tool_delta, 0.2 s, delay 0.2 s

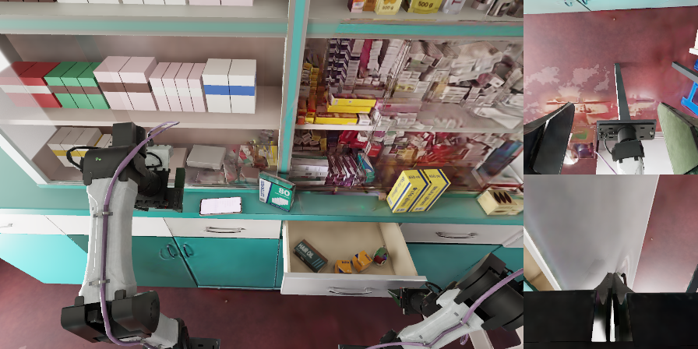R 456 939 299, -2 81 58, -2 58 -81, 0. L -253 557 387, 4 90 44, 100 -1 -6, 87. Camera 1067, 0 75 67, 100 0 0

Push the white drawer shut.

R509439538517503500501 L500500500
